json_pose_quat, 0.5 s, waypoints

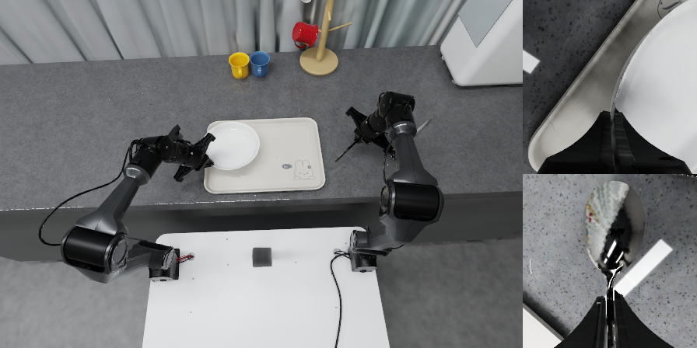R 310 -318 75, 24 8 -97, -74 -63 -23, 4. L 260 149 66, 28 -39 -88, 57 -67 48, 3. Camera -188 -5 840, 46 0 -89, -5 -100 -2
{"right": {"position": [0.310, -0.318, 0.075], "rotation": [0.087, -0.897, 0.423, -0.092], "gripper": 0.004}, "left": {"position": [0.260, 0.149, 0.066], "rotation": [0.237, 0.912, 0.327, 0.066], "gripper": 0.003}}

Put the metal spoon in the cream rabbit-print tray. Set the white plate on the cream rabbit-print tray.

{"right": {"position": [0.315, -0.221, 0.066], "rotation": [0.096, -0.981, 0.159, -0.054], "gripper": 0.000}, "left": {"position": [0.258, 0.095, 0.066], "rotation": [0.237, 0.910, 0.329, 0.091], "gripper": 0.000}}
